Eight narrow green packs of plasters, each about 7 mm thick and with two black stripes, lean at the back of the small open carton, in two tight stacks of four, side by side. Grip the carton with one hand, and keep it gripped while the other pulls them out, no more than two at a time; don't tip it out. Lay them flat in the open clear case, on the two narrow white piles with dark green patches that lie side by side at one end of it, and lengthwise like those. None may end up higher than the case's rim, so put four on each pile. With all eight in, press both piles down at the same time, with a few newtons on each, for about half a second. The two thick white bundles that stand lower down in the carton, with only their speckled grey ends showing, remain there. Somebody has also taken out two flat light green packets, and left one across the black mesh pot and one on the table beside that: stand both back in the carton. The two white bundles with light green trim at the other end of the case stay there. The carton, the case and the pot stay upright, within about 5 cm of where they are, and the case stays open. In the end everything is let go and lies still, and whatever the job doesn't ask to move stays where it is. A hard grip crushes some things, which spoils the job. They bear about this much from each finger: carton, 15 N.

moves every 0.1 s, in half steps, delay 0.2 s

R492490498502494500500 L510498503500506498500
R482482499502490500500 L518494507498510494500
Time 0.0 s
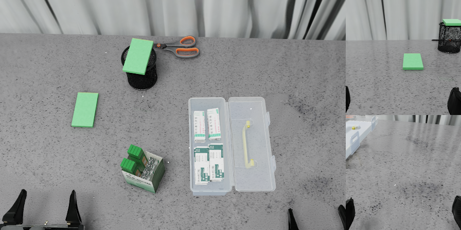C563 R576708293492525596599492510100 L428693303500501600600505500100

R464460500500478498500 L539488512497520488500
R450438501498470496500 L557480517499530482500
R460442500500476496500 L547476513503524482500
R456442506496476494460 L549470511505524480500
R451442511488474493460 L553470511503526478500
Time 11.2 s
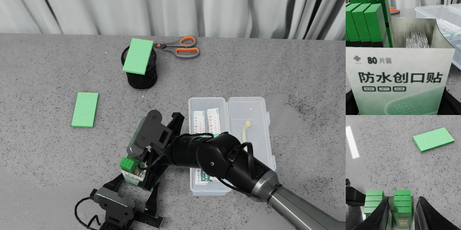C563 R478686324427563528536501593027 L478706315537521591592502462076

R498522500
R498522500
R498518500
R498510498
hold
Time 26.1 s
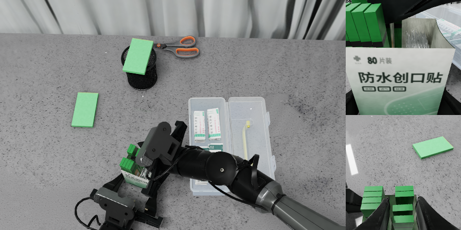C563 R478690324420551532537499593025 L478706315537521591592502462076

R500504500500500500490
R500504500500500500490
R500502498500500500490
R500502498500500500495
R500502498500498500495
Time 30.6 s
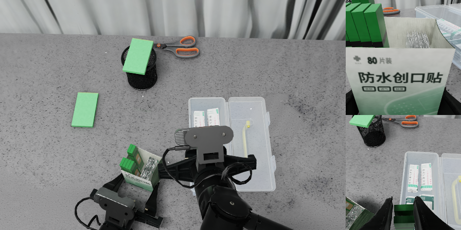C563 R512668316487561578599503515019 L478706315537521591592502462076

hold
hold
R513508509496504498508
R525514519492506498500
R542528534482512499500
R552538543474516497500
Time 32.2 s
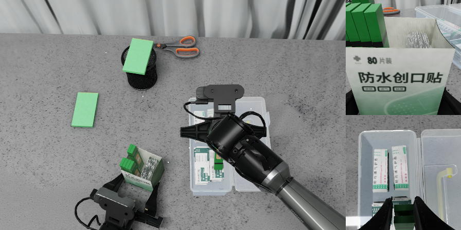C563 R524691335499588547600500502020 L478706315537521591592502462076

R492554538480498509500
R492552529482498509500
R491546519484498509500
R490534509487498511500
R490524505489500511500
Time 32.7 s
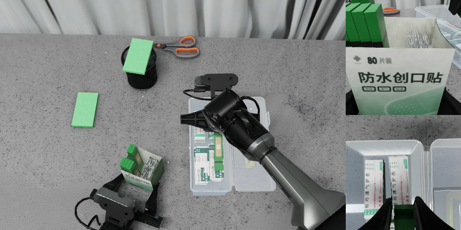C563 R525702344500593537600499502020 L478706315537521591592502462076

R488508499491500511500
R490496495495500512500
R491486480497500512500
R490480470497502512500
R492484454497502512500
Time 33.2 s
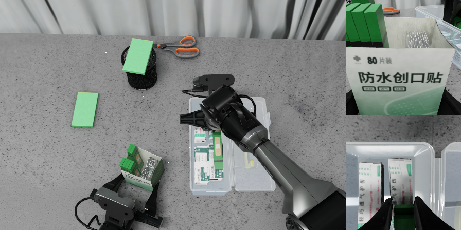C563 R525707345500594533600499503020 L478706315537521591592502462076

R491488438497502512500
R489490443497502512500
R487492453499502512500
R488490469499502512500
R489486479501502510500
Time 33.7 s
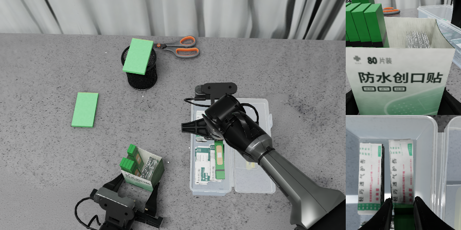C563 R525707338500595532600499502020 L478706315537521591592502462076

R489486485499500510500
R489486485499500510500
R489486485499500510514
R489486485499500510507
R491488486499500510500
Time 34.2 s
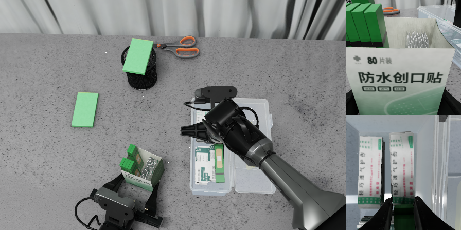C563 R525707337500595532600500502025 L478706315537521591592502462076

R493494490498500506500
R494498494
R496500498
hold
R500488500
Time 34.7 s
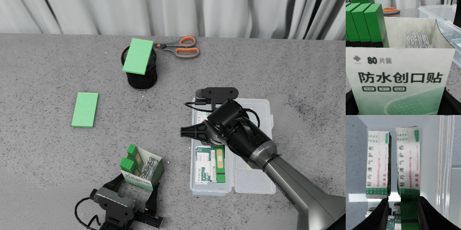C563 R524705336496595532600503502027 L478706315537521591592502462076

R500476498504500500500
R498446494514500501500
R497420490522500501500
R485418487528490502500
R477430485528482504500
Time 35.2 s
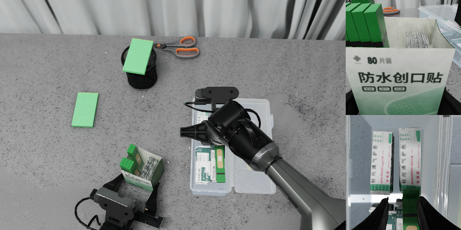C563 R523700334495593536600505503027 L478706315537521591592502462076

R461454484524472505500
R451474485522464505500
R443482485522458505500
R439484487522456507500
R435480487521456509500
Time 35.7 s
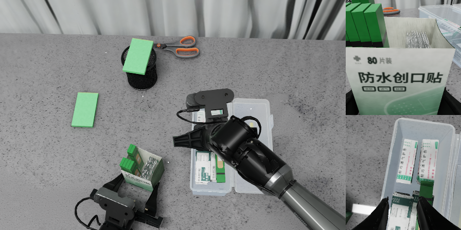C563 R516690330482586548597507523027 L478706315537521591592502462076

R431480486521456511500
R431480484521456513500
R429478482521456513500
R429476482521454513500
R427476482521454513500
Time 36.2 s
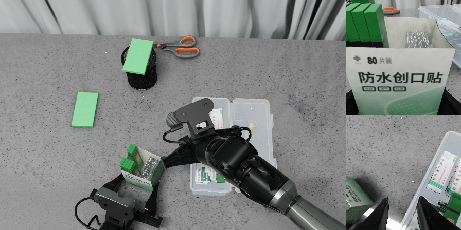C563 R505688326463579549585508552027 L478706315537521591592502462076

R427474482521456515500
R425472482521456517500
R425470482519456517500
R423468482519456517500
R423474480519458517500
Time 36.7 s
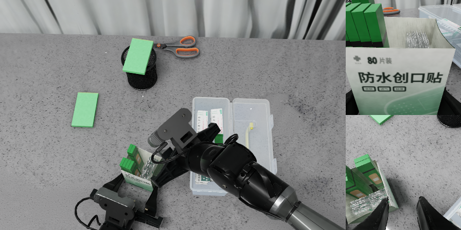C563 R493685322444572541563505578027 L478706315537521591592502462076

R427478484517464517500
R440482493513476515500
R450492497507484514500
R456496498503490514500
R460496500503494512500
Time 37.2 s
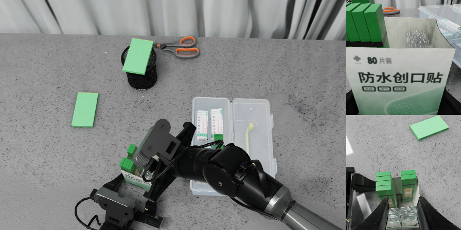C563 R483684318432566530541500591027 L478706315537521591592502462076

R462496500501496512500
R466498502501498510500
R470496504501500510500
R472496504501500512500
R472498504499502512500
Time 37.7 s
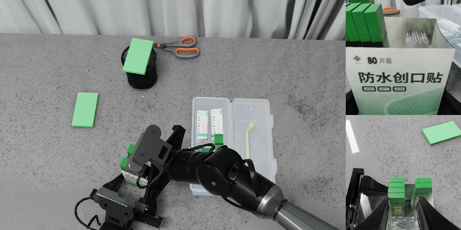C563 R479686316429565527535499594027 L478706315537521591592502462076

R474500503499502510500
R478498505498504508500
R482496507498504508500
R484494509499506510500
R485492511499506510500
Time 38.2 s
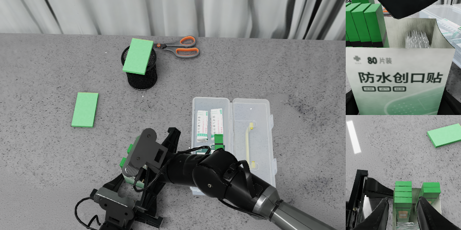C563 R477687315428565526533499594027 L478706315537521591592502462076

R484494509498506508500
R488494507498504508500
R492492504498502506500
R494492504
R498494502
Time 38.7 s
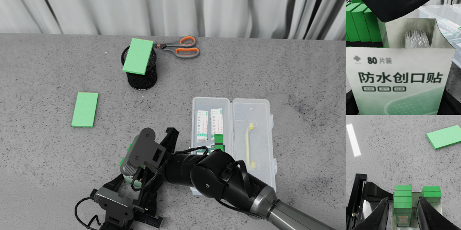C563 R475687316427562527535501594027 L478706315537521591592502462076

R498494502
R500494502
R500496502
hold
hold
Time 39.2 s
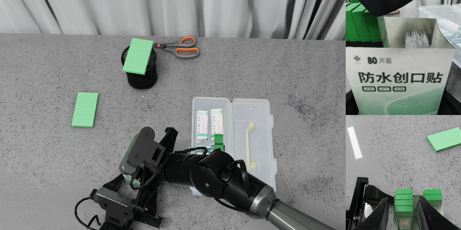C563 R475687316426562527535501594027 L478706315537521591592502462076

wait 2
R500504500
R500508500
R500516500
R500526500
R502530500
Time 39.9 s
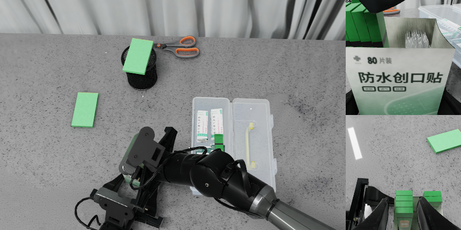C563 R474686316425561527534501594027 L478706315537521591592502462076

R504532500
R504524498
R504518498
R504514498
R504514498
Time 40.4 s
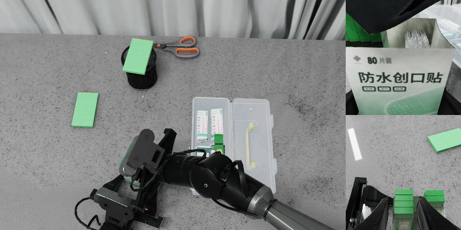C563 R474689316425561527534500594027 L478706315537521591592502462076

R504514498498500498495
R504512498498500498495
R504506498500500498495
R502502500500500500495
R502500500500500500495
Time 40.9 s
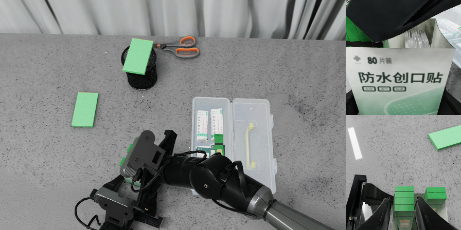C563 R474690316426561526534501594022 L478706315537521591592502462076

R502500502500500500495
R500500500500500500495
R500500500500500500495
R502500500500500500508
hold
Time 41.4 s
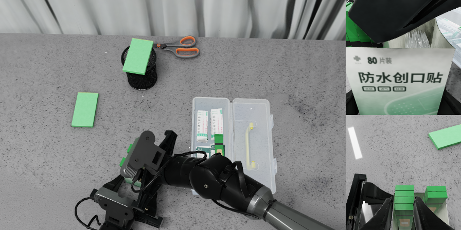C563 R475691316426561526534501594019 L478706315537521591592502462076

R506500498500500502500
R510500495502500506500
R512500495505500510500
R514500493505500512500
R512502493505498510500
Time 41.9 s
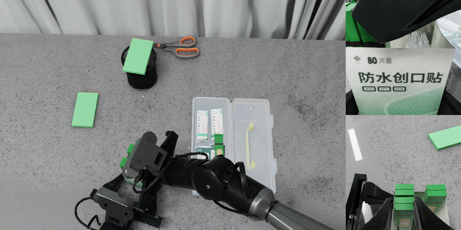C563 R475690316424559527534501594019 L478706315537521591592502462076

R512502493505498510500
R510502495502498508500
R508502496502500506500
R504502496
R504502496
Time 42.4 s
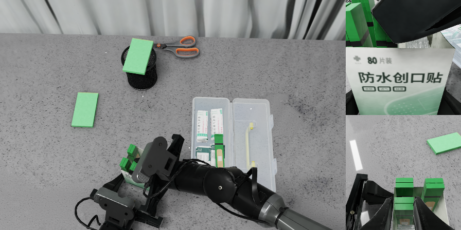C563 R477690315420552529535500594019 L478706315537521591592502462076

R502502494
R500502494
R500502494
R500502494
R500502494
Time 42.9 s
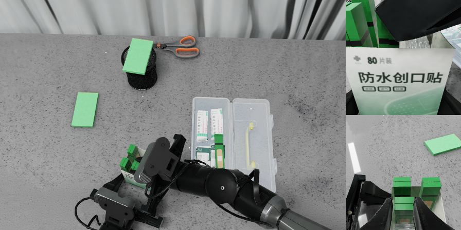C563 R478690315420551531535499594019 L478706315537521591592502462076

R500502494
R500502494
R498502496
R498502496
hold
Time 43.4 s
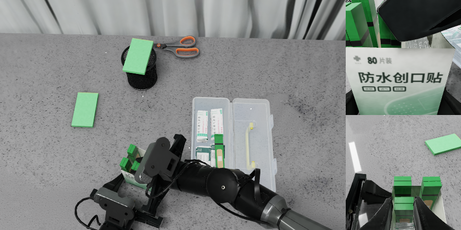C563 R478690315420551530535499594019 L478706315537521591592502462076

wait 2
R500500498498498500514
R500500498498498500507
hold
R500498506
R500498508
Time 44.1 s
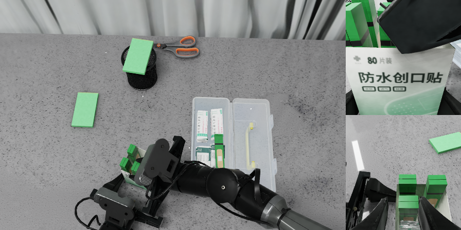C563 R477691314419552528533501594027 L478706315537521591592502462076

R500498506
R500498506
R496498506
R492498506
R488498507
R486496507
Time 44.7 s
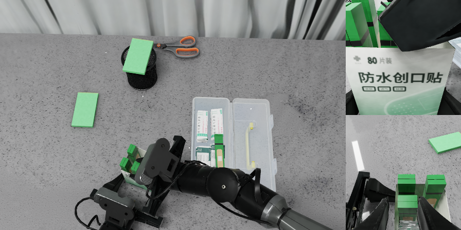C563 R478691314419552528533501594027 L478706315537521591592502462076

R488494505
R490494501
R492494498502500502495
R494494500504500502495
R494494500504500500490
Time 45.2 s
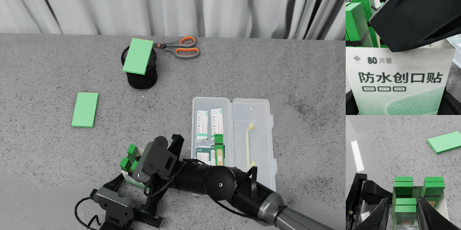C563 R477691315420552528534501594025 L478706315537521591592502462076

R494494498502500500490
R494496496500500500490
R496496498502500500495
R498496500502500500495
R498488500502500500495
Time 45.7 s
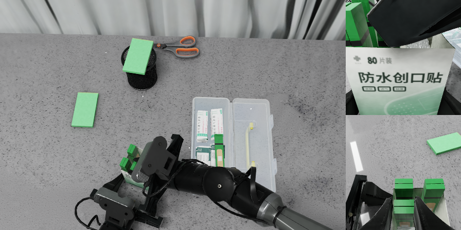C563 R476691315420552529534501594019 L478706315537521591592502462076

R500478500500500502505
R500448498
R502418494
R508388494
R516368493
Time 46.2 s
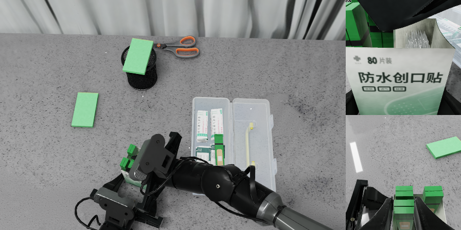C563 R475686316420552529534500594019 L478706315537521591592502462076

R534382498498514498500
R550402501498526498500
R557442509496540498500
R553470511496544498500
R545488514496548498500
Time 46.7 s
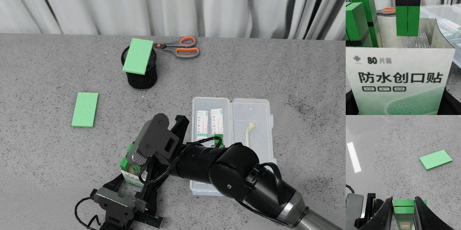C563 R481665315425555535543502590019 L478706315537521591592502462076

R541496514498548500500
R541500516500550500500
R543502516502550498500
R543502518502548498500
R545502518502548496500
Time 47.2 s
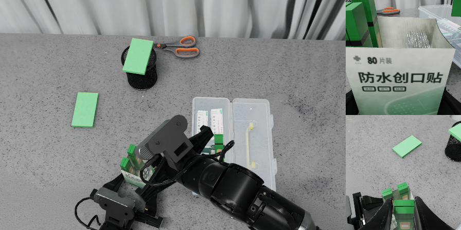C563 R490665314442560555571505570019 L478706315537521591592502462076

R545502520504548496500
R541500520506544494500
R531496520508534494500
R525498523508528494500
R523498523510524491500
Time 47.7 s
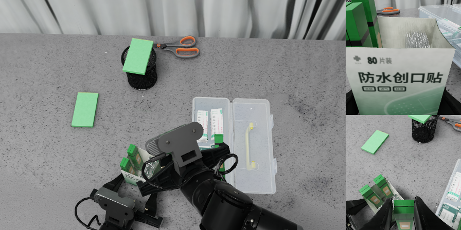C563 R498667313462564567589507545019 L478706315537521591592502462076

R525498523510524491500
R525498523509524489500
R527498523509524489500
R527498525509524489500
R523496523511516489500
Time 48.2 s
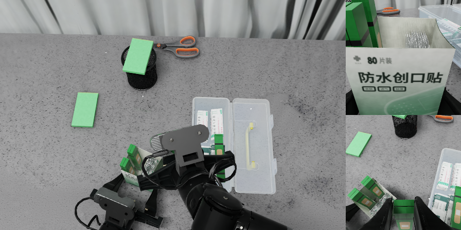C563 R501668313472566570595507530019 L478706315537521591592502462076

R517492523513510489500
R513490523513504489500
R513490523513504489500
R513492523513504489500
R513494521513504487500
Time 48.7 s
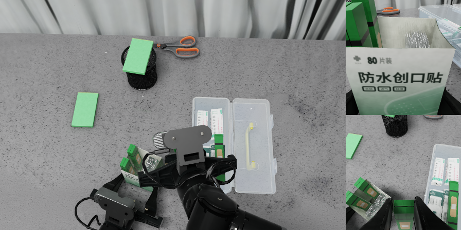C563 R502668313476566571597508525019 L478706315537521591592502462076

R511494519513502489500
R509494514510502493500
R506496508506502496500
R504500504
hold
